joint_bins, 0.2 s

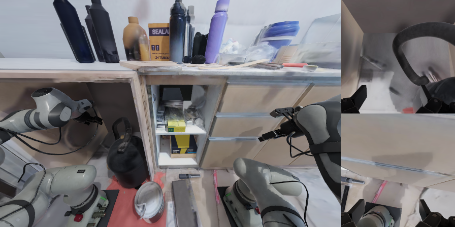R joints -24 -89 -13 -153 1 83 -37, 141 -562 546, 40 7 -91, 17 -98 1, 88. L joints 6 -64 5 -161 0 125 7, 347 529 496, 48 0 -88, 1 -100 1, 88. Camera -223 -4 949, 84 -3 -54, -3 -100 2

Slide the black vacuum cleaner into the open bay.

132 125 137 130 136 122 132 255 128 128 128 128 128 128 128 255
